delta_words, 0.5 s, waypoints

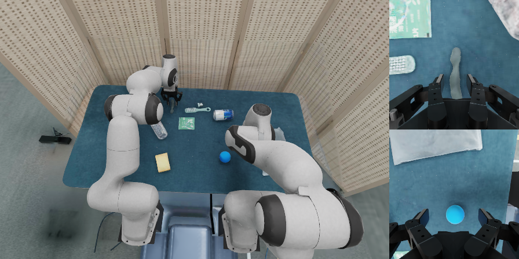R 270 985 465, 0 100 0, -6 0 -100, 85. L -117 1121 833, 0 98 -21, -100 1 4, 40. Camera 1159, 2 87 49, 100 -2 0

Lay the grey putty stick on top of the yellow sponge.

R right 0 close 1 L left 1 down 14 near 5 ccw 1 close 1
